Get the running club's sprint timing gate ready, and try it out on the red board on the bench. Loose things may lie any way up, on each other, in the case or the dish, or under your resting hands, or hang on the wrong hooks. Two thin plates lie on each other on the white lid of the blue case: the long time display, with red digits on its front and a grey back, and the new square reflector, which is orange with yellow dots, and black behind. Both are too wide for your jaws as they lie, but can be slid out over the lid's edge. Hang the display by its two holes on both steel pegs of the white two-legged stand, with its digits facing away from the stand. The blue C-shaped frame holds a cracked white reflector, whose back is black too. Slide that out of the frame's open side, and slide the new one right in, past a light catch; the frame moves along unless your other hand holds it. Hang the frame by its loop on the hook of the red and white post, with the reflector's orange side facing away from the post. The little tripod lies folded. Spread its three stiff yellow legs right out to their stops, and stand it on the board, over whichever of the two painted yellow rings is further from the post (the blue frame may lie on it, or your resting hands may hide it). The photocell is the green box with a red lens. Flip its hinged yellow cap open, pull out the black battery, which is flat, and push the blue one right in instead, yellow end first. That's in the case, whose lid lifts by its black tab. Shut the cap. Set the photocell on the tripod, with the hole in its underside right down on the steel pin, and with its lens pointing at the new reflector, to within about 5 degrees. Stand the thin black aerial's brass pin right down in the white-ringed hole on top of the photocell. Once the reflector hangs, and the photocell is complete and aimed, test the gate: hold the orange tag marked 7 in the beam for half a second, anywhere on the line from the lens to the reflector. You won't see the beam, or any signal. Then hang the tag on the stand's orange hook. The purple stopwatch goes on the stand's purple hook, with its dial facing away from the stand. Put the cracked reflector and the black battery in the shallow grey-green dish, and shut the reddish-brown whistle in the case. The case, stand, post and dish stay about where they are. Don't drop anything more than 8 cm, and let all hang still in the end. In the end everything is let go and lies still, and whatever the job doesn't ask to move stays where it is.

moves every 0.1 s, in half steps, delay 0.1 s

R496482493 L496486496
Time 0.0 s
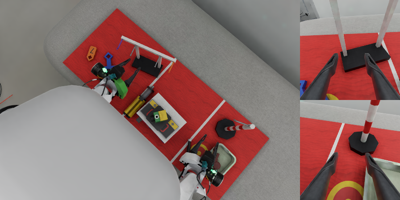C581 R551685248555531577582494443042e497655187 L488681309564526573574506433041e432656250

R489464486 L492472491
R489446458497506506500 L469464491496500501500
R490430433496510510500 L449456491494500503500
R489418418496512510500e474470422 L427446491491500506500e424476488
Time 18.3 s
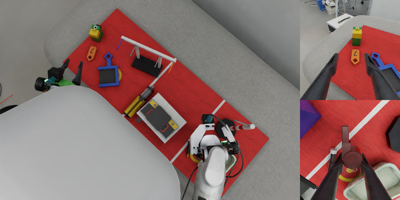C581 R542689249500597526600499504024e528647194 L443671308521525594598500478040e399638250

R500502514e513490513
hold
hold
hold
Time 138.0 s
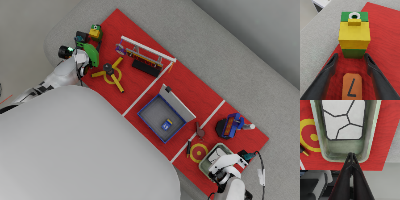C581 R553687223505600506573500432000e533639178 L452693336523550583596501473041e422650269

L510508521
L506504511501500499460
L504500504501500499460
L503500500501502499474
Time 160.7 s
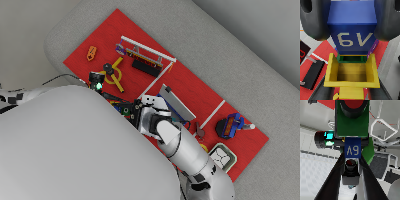C581 R478645268427562529480521404019e533631220 L485660269593535488480522405028e403639267

R501508501
R500508500e510482504
R500506500e513476504
R506506503
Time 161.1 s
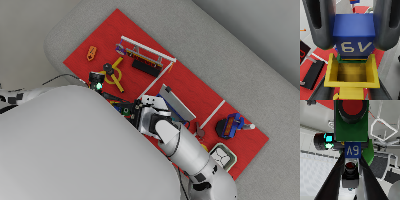C581 R478646268427562529480521404019e534630220 L485660269593535488480522405028e403639267

R503506500
R503506500
R500508500e507484504
R501508501e508480506
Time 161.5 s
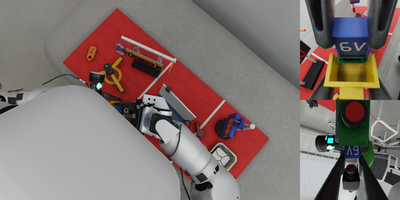C581 R478647268427562529480521404019e535628220 L485660269593535488480522405028e403639267

R506506503
R501506501
R501506501
R501508501e504486504
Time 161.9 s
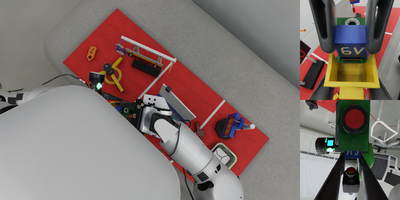C581 R479648268427562529480521404019e536626221 L485660269593535488480522405028e403639267

R500508500e506482506
R503506500
R501506501
R501506501
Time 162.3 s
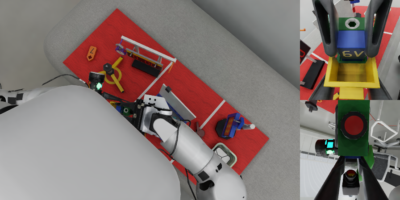C581 R479649269427562529480521404019e537624221 L484660269593535488480522405028e403639267

R500508500
R501508501e503484506
R503508500e504480507
R503504500
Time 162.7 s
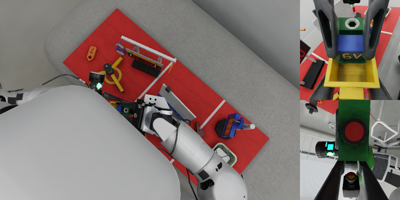C581 R479650269427562529480521404019e537623221 L484660269593535488480522405028e403639267

hold
hold
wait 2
R500502500499500499514
R500502500499500499512
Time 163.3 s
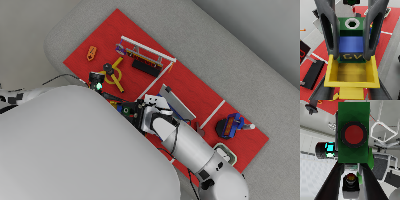C581 R479651269427562529480521404020e537622222 L484660269593535488480522405028e403639267

R500500500500500500509
hold
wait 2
R497488497
R494474494500500497500
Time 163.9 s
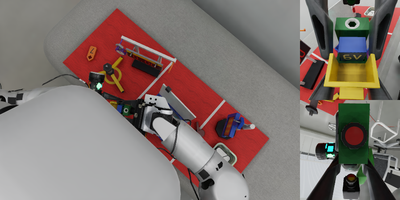C581 R479650269427562528480521404030e537622222 L484660269593535488480522405028e403639267

R500480497499502490494
R506492500496504484494
R503498500496502490472
R499498501499500499475
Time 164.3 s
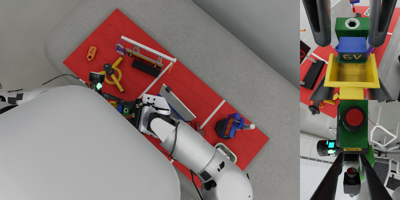C581 R480647268432567529479520404025e538618223 L484660269593535488480522405028e403639267

R500500500500500500489
hold
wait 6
R500502500
R500504500
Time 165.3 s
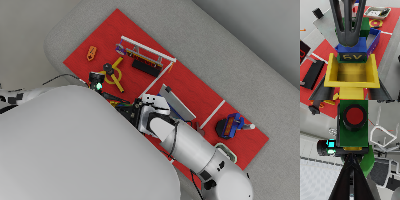C581 R480647268433568529480520404000e538618223 L484660269593535488480522405028e403639267

R500506500
R500506500
R500506500
R500508500
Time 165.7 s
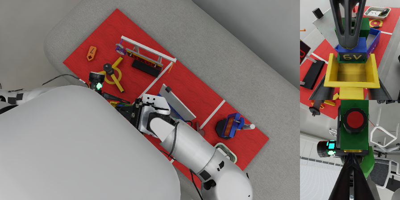C581 R480648268433568529480520404000e538618223 L484660269593535488480522405028e403639267

R500508500e500490503
R500506500e500488506
R503504503
R500504503
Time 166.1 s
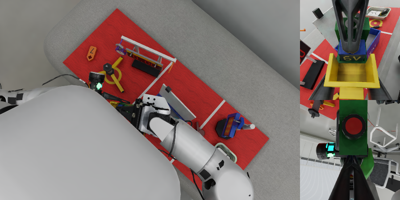C581 R480649268432568528480520404000e538617223 L484660269593535488480522405028e403639267

R501506501
R501508501
R501510501
R503510500
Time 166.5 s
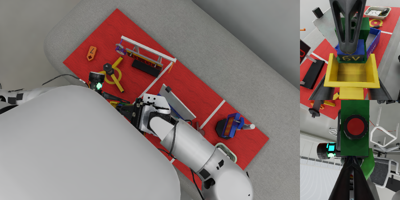C581 R480650269432568529480521404000e538617224 L484660269593535488480522405028e403639267

R503510500e500492503
R500500500500500500500
R500500500
hold
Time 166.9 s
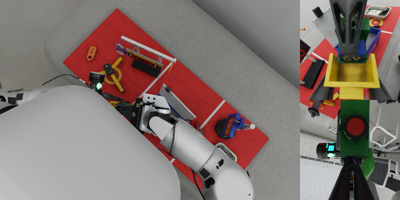C581 R480650269431567529480521404000e538616224 L484660269593535488480522405028e403639267

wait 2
R500498500497502491500
R500492497494506483500
R499484496493508470500
R496476496492508460500
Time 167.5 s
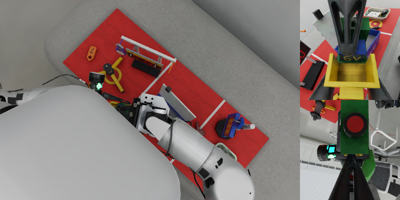C581 R480649269437572529479520404000e537614225 L485660269593534488479522405028e403639267

R494478497495504469500
R496486499497502483500
R499494499499502493500
hold
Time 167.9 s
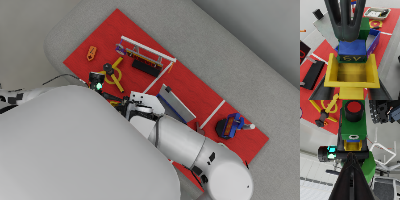C581 R480645268455585527479520404000e534606230 L485660269593534488480522405028e403639267

hold
hold
R494508503500500503520
R489514506501498507520
R487518504503498509528
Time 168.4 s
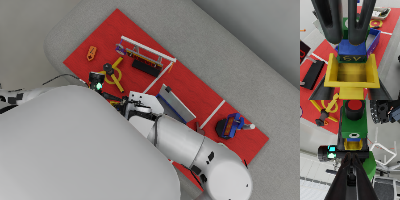C581 R479646268455585528479520404012e534607230 L485660269593534488480522405028e403639267

R489516503501498507517
R490516504500500506509
R490518504
R490520504
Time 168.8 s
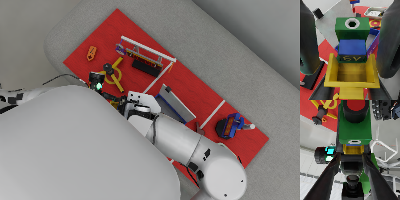C581 R477649269451582529479521405034e533610231 L484660269593535488480522405028e403639267

R489518506
R491510503500500500495
R497504500500500500495
R500502500499500499495
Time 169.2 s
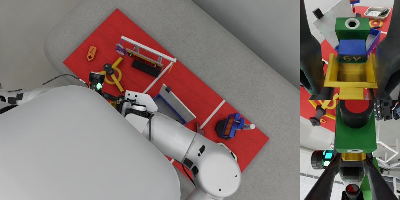C581 R475652270451582529479521405032e531612232 L484660269593535488480522405028e403639267

R499502499499500499495
R500502500500500500495
R500500500500500500495
R500500500500500500495
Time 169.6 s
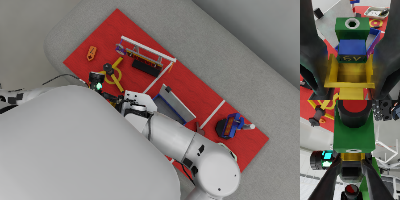C581 R475652270451583528479521404028e531612232 L484660269593535488480522405028e403639267

R500500500500500500495
R500500500500500500508
hold
hold
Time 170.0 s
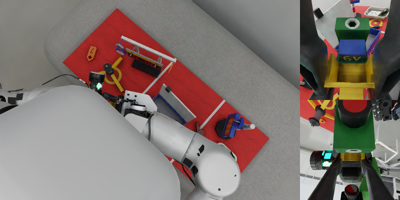C581 R475652270451582528479521404028e531612232 L484660269593535488480522405028e403639267

hold
R506498500499502493500
R510496499497504486500
R514496497496504479500
R516496496496504476500
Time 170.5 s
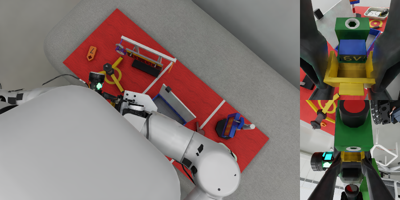C581 R476651270458586528479520404028e530610233 L485660269593534488480522405028e403639267

R517498497496504476500
R517502497494506477500
R516504499494506477500
R516506499494504477500
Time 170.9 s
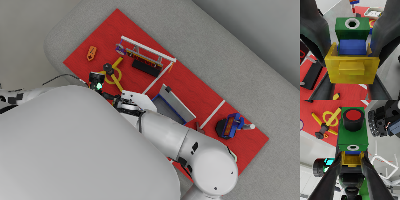C581 R479651269474593526479520404028e528606235 L485660269593534488479522405028e403639267

R514508500496504482500
R511508500497504486500
R508506500499502493500
R506502500
